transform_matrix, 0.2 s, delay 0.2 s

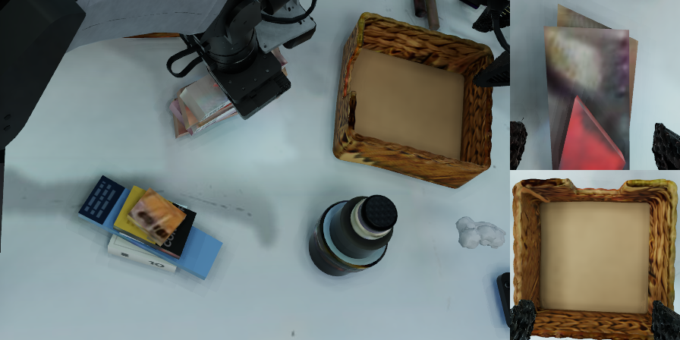R 263 -251 167, 9 36 -93, 97 -26 -1, 77. L 285 15 56, 19 -31 -93, -85 -52 0, 84. Camera -123 198 733, 37 -25 -89, -10 -97 23
right matrix: 0.240 0.967 0.088 0.263 0.896 -0.256 0.362 -0.251 0.373 -0.008 -0.928 0.167; gripper: 0.077
left matrix: 0.485 -0.854 0.187 0.285 -0.796 -0.520 -0.311 0.015 0.363 0.002 -0.932 0.056; gripper: 0.084

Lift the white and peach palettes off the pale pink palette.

right gripper: 0.076
left matrix: 0.495 -0.850 0.180 0.282 -0.801 -0.527 -0.285 0.021 0.337 -0.003 -0.941 0.043
